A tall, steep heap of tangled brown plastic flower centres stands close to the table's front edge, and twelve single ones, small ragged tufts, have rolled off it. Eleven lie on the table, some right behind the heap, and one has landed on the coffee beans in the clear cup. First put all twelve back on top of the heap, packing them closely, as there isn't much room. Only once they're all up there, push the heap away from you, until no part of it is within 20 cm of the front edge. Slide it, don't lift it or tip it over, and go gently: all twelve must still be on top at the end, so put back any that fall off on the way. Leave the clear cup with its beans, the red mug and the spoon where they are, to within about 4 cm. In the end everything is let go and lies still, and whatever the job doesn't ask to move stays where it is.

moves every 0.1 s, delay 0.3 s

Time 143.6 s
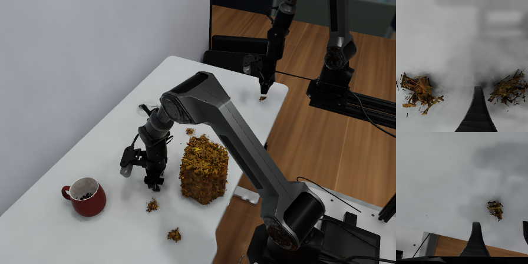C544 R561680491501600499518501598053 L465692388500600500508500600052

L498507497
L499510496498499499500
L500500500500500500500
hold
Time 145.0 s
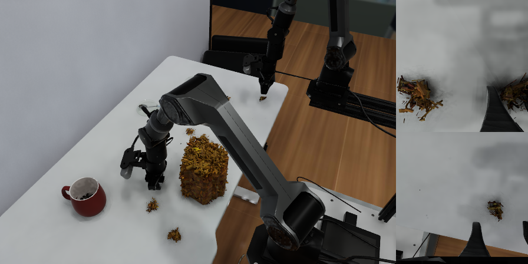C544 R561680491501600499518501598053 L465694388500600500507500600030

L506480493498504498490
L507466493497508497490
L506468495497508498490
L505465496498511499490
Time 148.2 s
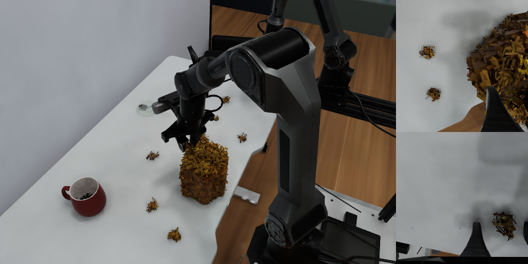C544 R565694492511599489523509597053 L489647385494600506582502557029

R498503502 L503499498
R498504502 L503499499
R498504502 L502499499
R498503502 L502499499
R498503502
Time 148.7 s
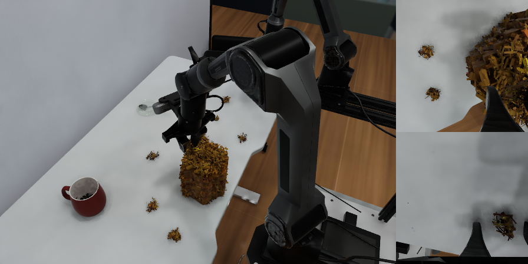C544 R565694492511599489523509597053 L490648385495600506583501556029

R498504502
R498504502
R498503502
R498501502 L499506501499504500490
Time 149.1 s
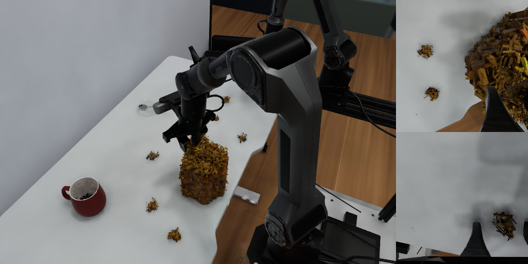C544 R565694492511599489523509597053 L490647385495600506582501557029

R498499501 L497512503497508499490
R498500501500500500460 L497518502496507498490
R498501502500499500460 L496522502496504498490
R498500502500499500468 L495518502497500498490
R498500501500499500487 L494514503498499499490
R499496500500500501495 L493509504
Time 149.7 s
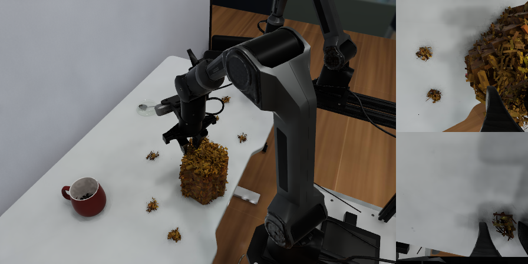C544 R565694492511599489523509597030 L491651385497600503586501551029

R500493499501500501495 L493506504
R503480494501499499495 L493503504500499500509
R505467489501498498490 L493502504
R507468487500498497490 L493502504
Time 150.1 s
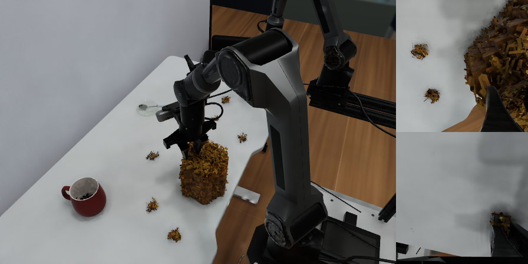C544 R564694492511599489522509597012 L491655385499600499586501550029

R503468480501496498490 L494502502501499501514
R498468475502495500490 L496501501500499500505
R494465471503494501490 L497500501
R496475479502497501490 L498500501
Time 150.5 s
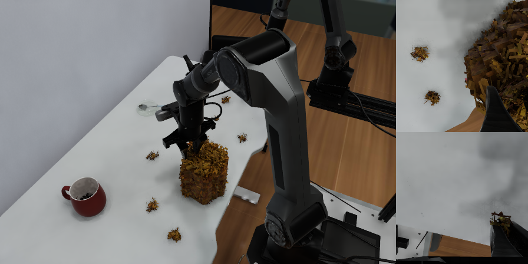C544 R565685490512599491519507598012 L491656385499600500587501550032

R495478476502496502490 L500498500501500501500
R491478472503495503490 L502496499
R488475466504493504490 L503493499
R492481474503495502490 L503493498
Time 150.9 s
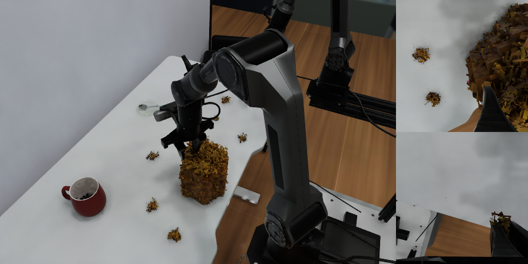C544 R563676483511599494512504599012 L490656386499600500586501551035

R490483474502495502490 L503487498503501502500
R487483471501494502490 L504482498504501503500
R483481465501493503490 L505478498505501503500
R486485472501495502490 L504482499504501503500
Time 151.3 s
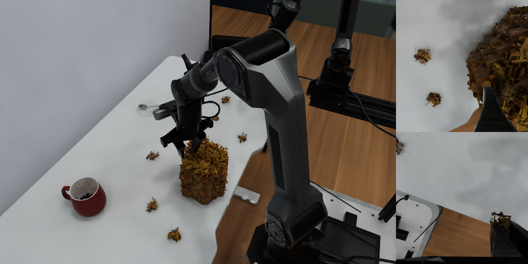C544 R559669474508600499503501600012 L489654386498600501586501551035

R481485474501495503490 L502483497503501503500
R476484472500495503490 L500483494503501502500
R472482468500494504490 L498481491503501502500
R478485474500495503490 L499485490
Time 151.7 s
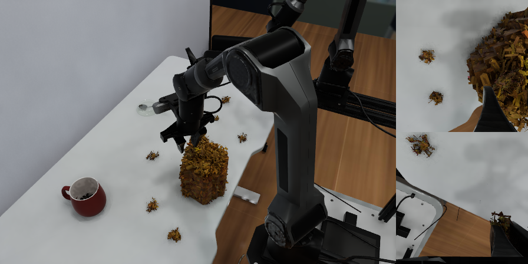C544 R555665465507600501495499600012 L489648386495600506586501551035

R478486474499496503490 L492488484500501501500
R476486471499495502490 L484489478499501502500
R472484467499494503490 L478489473499502502500
R479488473499496502490 L483491478
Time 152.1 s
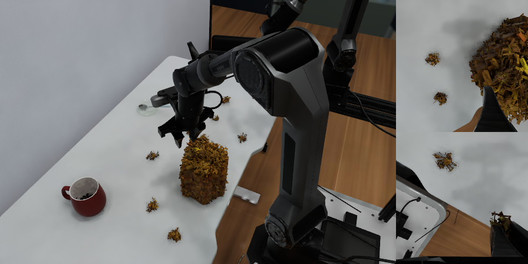C544 R547661456504600502487499599012 L488643385492599510586502550035

R481490473498496501490 L481501479498503501506
R480490470498495500490 L478510479497503500506
R476488466498494500490 L473515478497503500500
R481490472499496500490 L477513484
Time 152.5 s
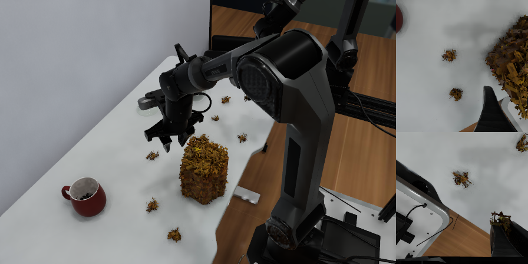C544 R539657448501600501480499598012 L480640378490599510587504550036

R482491471499496500490 L478519490499502501505
R481491468498496500490 L478525493499502501505
R478490464498495500490 L477532493
R483491471498496500490 L481525494500502501500
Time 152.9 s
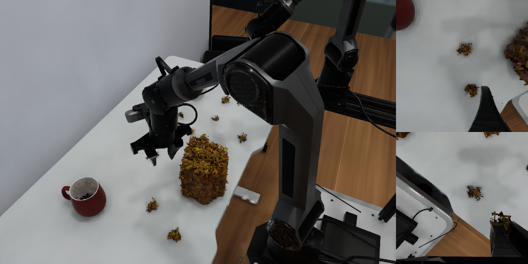C544 R532654438500600500474500596012 L473645371491599506588505548041

R484491470498496500490 L484526496
R483492467498495500490 L486529499500502501500
R480491462498494500490 L487534500
R485492469498495500490 L489527500500502501500
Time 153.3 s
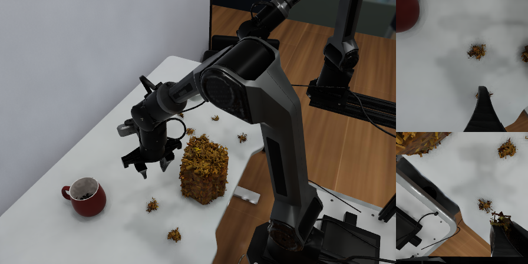C544 R525651429500600498468502595012 L467654368492600505589505546045

R486492468498495499490 L492524501501502501507
R485493465498494499490 L493524501501502501507
R482492461498494499490 L493526502501502501505
R487493467498495500490 L495521502
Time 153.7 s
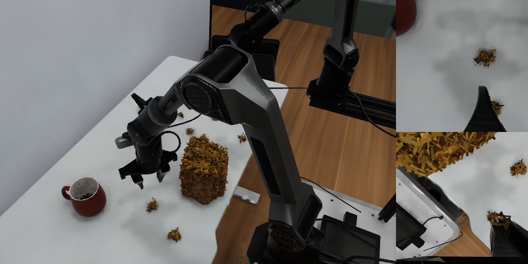C544 R519650419500600496462503592012 L464664367492600504590505544046

R490494471498495500490 L496517502
R492495474498495499490 L497515502
R491496476498495499490 L497514502500500501500
R493496478498496499490 L497512502
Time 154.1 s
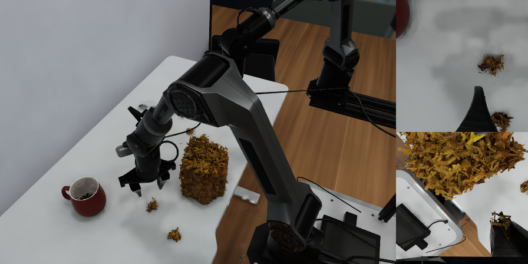C544 R514648408501600495457505590012 L463672367493600504590505542052

R495496482499496500490 L497509502
R497496484499497500490 L497507501500500500500
R498496486499497500490 L498506501
R498497487499497500490 L498505500
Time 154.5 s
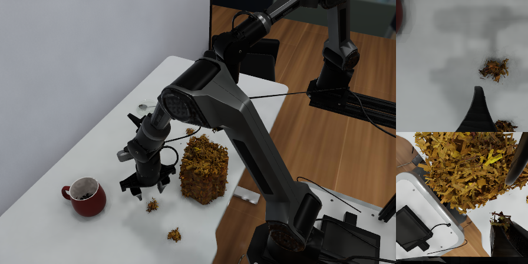C544 R510648402501600493453507588012 L463677368493600504591505542052

R498497488499497500490 L499505500500500500500
R498497488 L499505501
R498496489 L498504501500500500500
R499496491 L498502501
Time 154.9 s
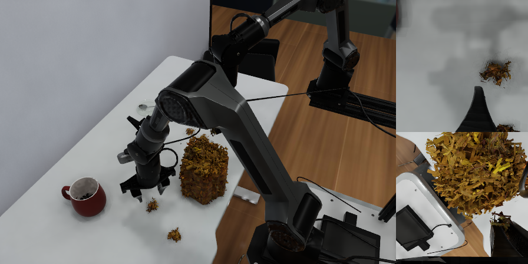C544 R509648398502600493451507587012 L463679368494600504591504542052

R501496494 L498501501
R501497495
R501497496
R501497496
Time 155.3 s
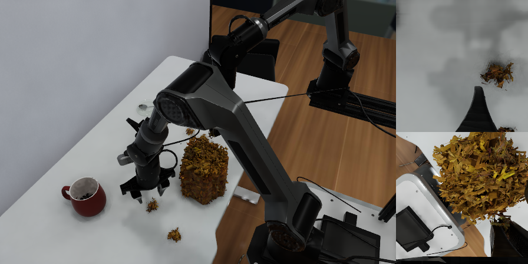C544 R508648396502600493449507586012 L463681368494600503591504542052

R501497496
R501497497
R500498498
R500498499
hold
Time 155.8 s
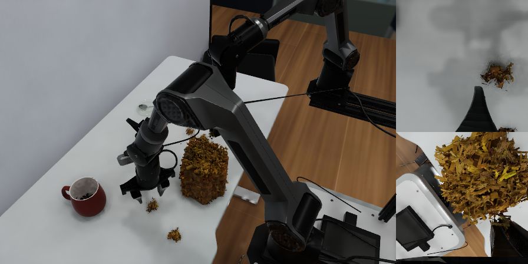C544 R508647396502600493449507586012 L463681368494600503591504542052

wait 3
R501506499500495499490 L500509499499500499500
R501513498501491498490 L500519497498500497500
R501519498501492497490 L500525496497499496500
R501523499502495496490 L501528496497499496500
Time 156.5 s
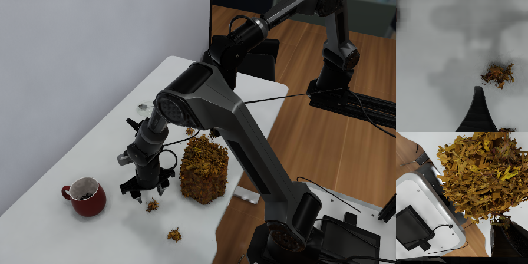C544 R509647395502600493449508586012 L462681368494600504590504542052

R501520500502498496490 L501524497498499497500
R500516500502499497490 L501520498498500497500
R500511500 L500513499
R500507500 L500509500
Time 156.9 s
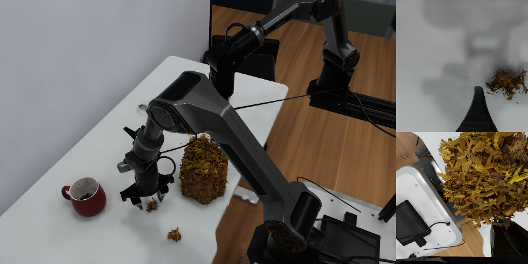C544 R509652395506600494444508583012 L462689367498600501590502543052

R501505500500499499509 L501505499
R500504500 L501504499
R501504500500499500514 L501502499499500499472
R501503501501499500505 L501501500500500500472
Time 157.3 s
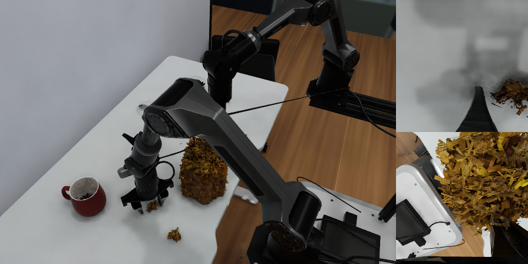C544 R509655395507600495444508582012 L462693366499600500590501543052

R501500503 L501501499500500500466
R501496505500500500500 L503501498499500499480
R500484506499500503500 L504498498499500499487
R499472506498501505500 L506494497499500499487
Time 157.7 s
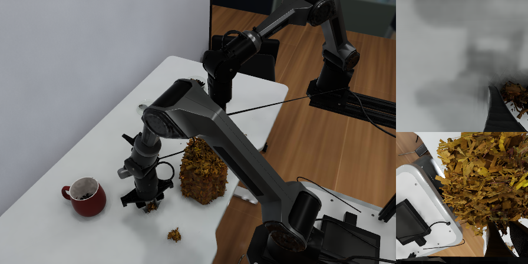C544 R509655394508600495444509582019 L462694367499600500590501544024

R497464509497502508500 L509478496498501498487
R495461511496503510500 L512462495497501496490
R496470522497506510508 L510452499498501498490
R495479531497508511508 L508451502500501500490
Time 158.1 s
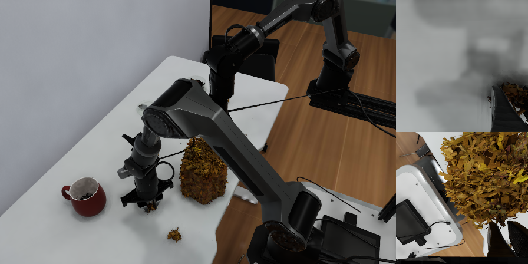C544 R509650395505600493444508582018 L462693366499600500590501544020

R495485538498510512505 L507453504
R494490531499508510500 L506465502
R493501532500508509510 L509465503500500501490
R493511535500509508510 L511462504501500501490
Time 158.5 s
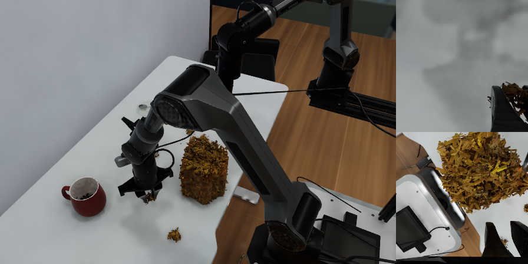C544 R509641400496599489447507584024 L462679367499600500590501543020

R493519540500510507506 L512457506501500502490
R493515532500508506500 L510466504
R490517529500507506509 L516468504500500501490
R488522527501508506509 L521467503
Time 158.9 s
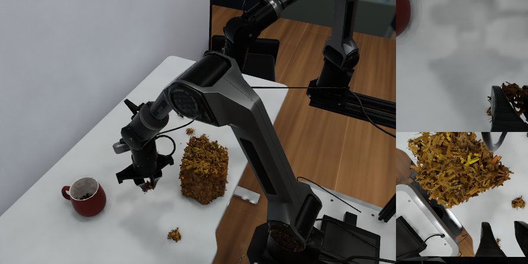C544 R509643410487599489454504589034 L463667368496600502590503543020

R487528530501509506505 L525462504500501500490
R490524525501507505500 L520470503
R491529524501507503510 L525475505501501500490
R491533524501507503510 L531477508
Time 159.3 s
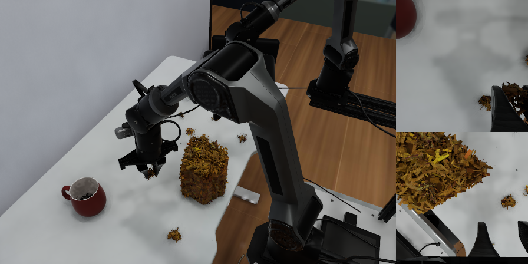C544 R507649418482598489462503592042 L466656370494600503590504544020

R490539526501508503506 L537475511501501500490
R493531521501506502500 L530480508
R494530519501506502500 L530491508
R494529517500506502500 L529500509500500499490
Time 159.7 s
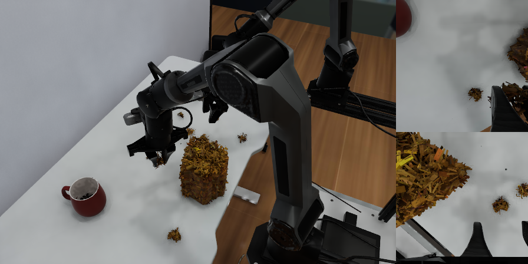C544 R504658425478597491469502595051 L473647373493600505590504543020

R495530517500506502500 L529504510
R496527516500505501500 L525503510
R497522513501504501500 L519501509
R498519510 L515502507502500501490
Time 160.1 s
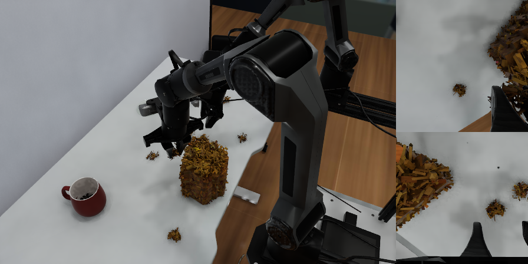C544 R502668430476597493476501597052 L482644376495600505590503543020

R499516507501502500500 L512503506
R499513506 L510503504
R499511505 L509502504
R498510505501501500500 L509503504
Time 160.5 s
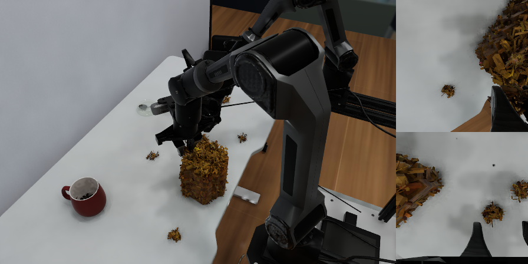C544 R501675433476597494480501598052 L488645379495600506590502543020

R497509505 L509503504
R496508504500500500500 L509504503
R495505503 L507503501
R495502503 L505502500
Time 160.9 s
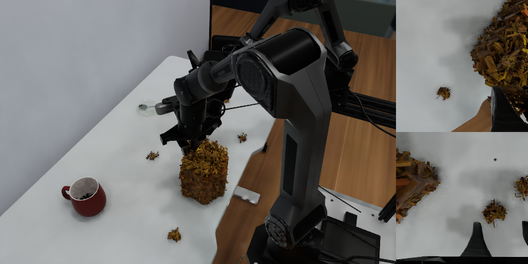C544 R503679433478597495481501598052 L490646380494600507590502543020

R496500503 L503502499
R496500503 L503502499
R497500503 L503502499
R497500503 L503502499
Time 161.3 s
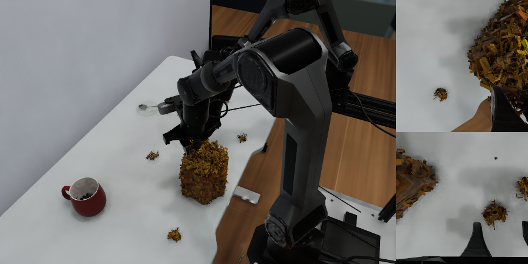C544 R502681434479598495480501598052 L492647381494600508590502543020

R497500502 L502501499
R498500501
hold
hold
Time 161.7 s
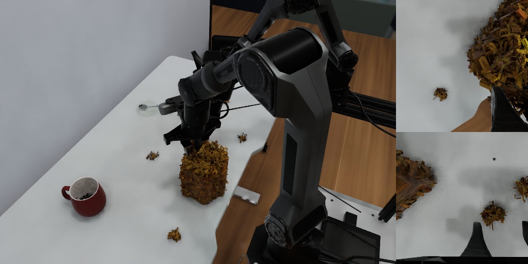C544 R502681434478597495481501598052 L492647381494600507590502543020

hold
hold
R500510499501500498500 L499505501499503499490
R500519499501499497500 L497511501497505499490
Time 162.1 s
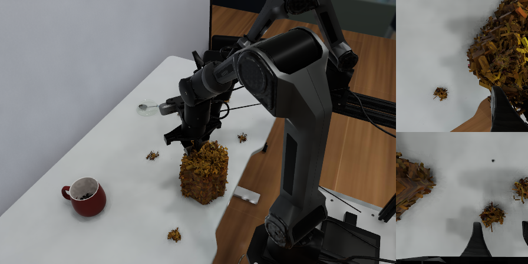C544 R501681434478597495481501598052 L492647381494600507590502543020

R500526498501499496500 L497517501496505498490
R501529497501499495500 L496520502495503497490
R500525497501499496500 L495516504497501498490
R501520497501499497500 L494512504498501498490
R502513497 L494506503
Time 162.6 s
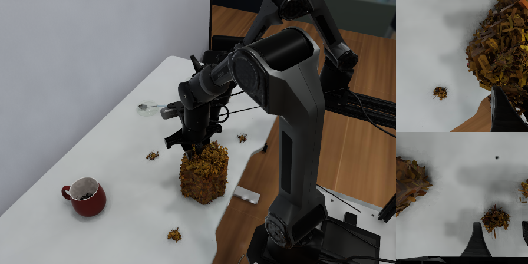C544 R501687435481598496481501598052 L493651380497600503592502540020

R502509497 L494503503
R500505497 L495501502500500500509
R500502497 L495500503
R500501497500499500474 L494499503501499500514
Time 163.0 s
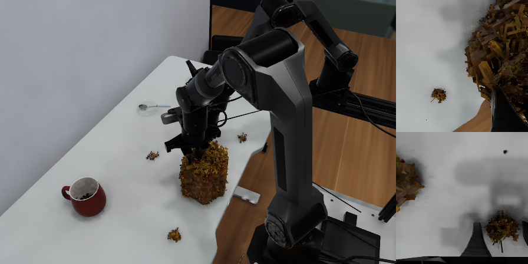C544 R502693435484599496481501598052 L493656380499600500593501538020

R500500497500499500474 L495498502501499500505
R501500497500499499466 L496494501501500501500
R501500497500499499479 L498491501502500502500
R503497498500499500486 L499479501505500504500
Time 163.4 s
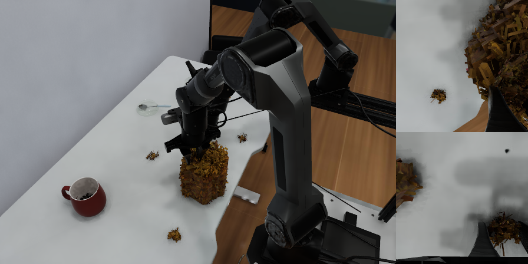C544 R502694435484599496481501598035 L493656381499600499593501538027

R505494500500500499486 L499468501508500505500
R509479508501499498486 L495466494508498505500
R511464515502498496490 L491468488506495504500
R509455513502497497490 L484478479503491502505
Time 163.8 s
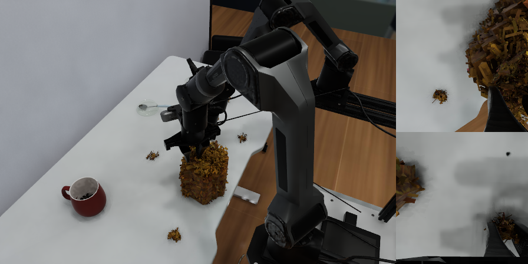C544 R501694434484599496480501598022 L493653381497600503593502538026

R505452511502496499490 L479486472500489500505
R503453507501495500490 L477492468498487498500
R503465505501496500490 L483495474498490498500
R503466500501496501490 L483497474498490497506
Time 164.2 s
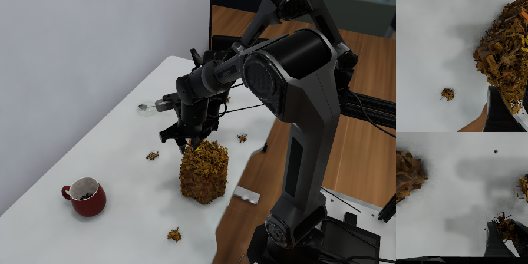C544 R502684436485599497478500598022 L489643379491599510590504543029

R501464495500496501490 L480499473498490497506
R500458490500495502490 L477500471498488497500
R500465490500495501490 L480499477499490498500
R499465483500495502490 L482501478499490497506
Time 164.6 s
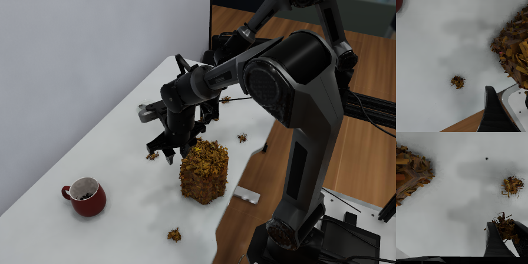C544 R501672437483599497473499596022 L482643369492599506584504554034

R498464478500495501490 L482503476499490496506
R499461473499495501490 L481503474498489496500
R499469479499496501490 L485502479499491496500
R499473476499497501490 L487502481499492496506
